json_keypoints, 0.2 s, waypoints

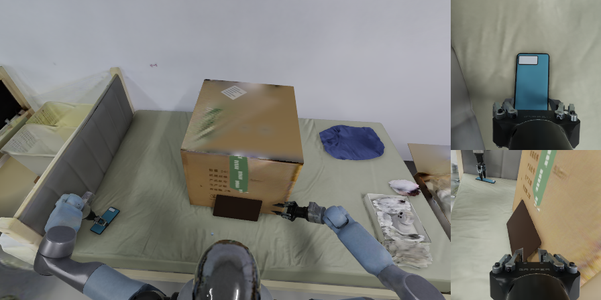R 493 -217 189, 38 76 -54, 93 -30 23, 30. L 432 694 9, 17 -6 -98, -34 -94 0, 71. Camera -90 6 1241, 67 3 -74, 7 -100 2
{"right": {"points": [447.5, -307.3, 253.6, 469.5, -209.2, 183.5, 515.6, -224.2, 194.7]}, "left": {"points": [411.9, 700.9, 127.1, 416.9, 651.1, 8.9, 447.7, 737.2, 9.2]}}

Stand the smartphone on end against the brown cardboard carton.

{"right": {"points": [447.4, -307.5, 253.4, 469.4, -209.4, 183.4, 515.2, -224.1, 194.5]}, "left": {"points": [403.5, 651.7, 163.2, 411.4, 599.2, 50.0, 441.0, 663.0, 44.5]}}
